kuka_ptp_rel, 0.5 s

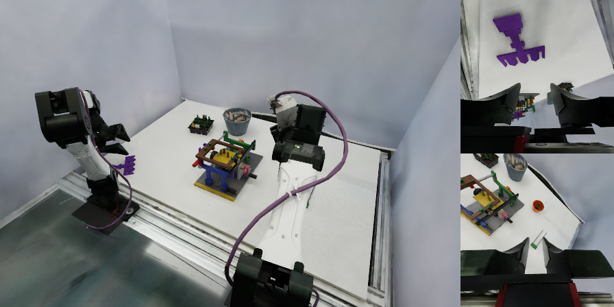R joints 7 46 54 -33 -19 -31, 272 -234 271, 81 42 -40, 56 -75 36, 30. L joints 48 73 49 -58 12 -78, 196 421 92, 25 -4 -97, 79 59 18, 71. Camera -290 -340 692, 68 37 -63, 47 -88 -1

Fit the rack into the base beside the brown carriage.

R: PTP_REL {A1 0.27, A2 -0.06, A3 0.34, A4 -0.40, A5 0.26, A6 0.12}
R: GRIP(30.8)
L: PTP_REL {A1 9.34, A2 4.04, A3 3.53, A4 -1.38, A5 -8.08, A6 4.59}
L: GRIP(71.4)
